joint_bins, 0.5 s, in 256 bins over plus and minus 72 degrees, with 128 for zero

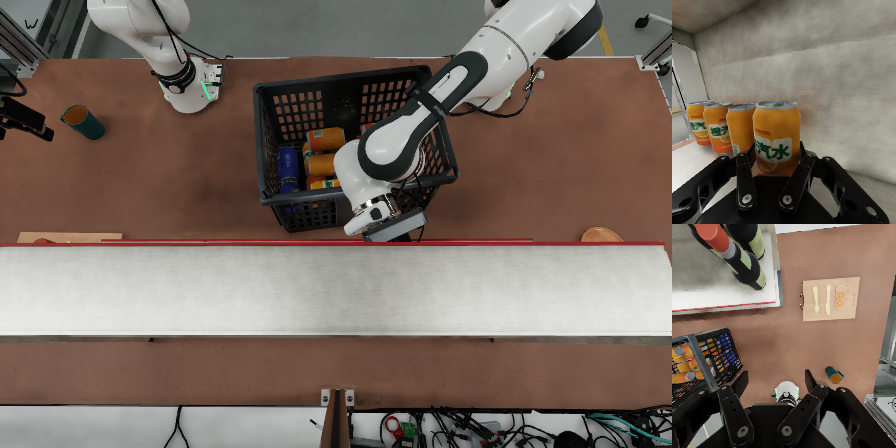R joints -2 -4 -1 -88 3 77 1, 489 -544 510, -12 4 -99, -7 -100 -3, 89. L joints -23 40 -23 -83 108 107 -117, 764 170 344, 90 41 -13, 41 -91 -3, 66. Camera 830 11 1019, -32 -1 -95, 0 100 -1

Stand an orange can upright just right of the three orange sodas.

128 128 128 128 128 128 128 255 128 128 128 128 129 128 128 75
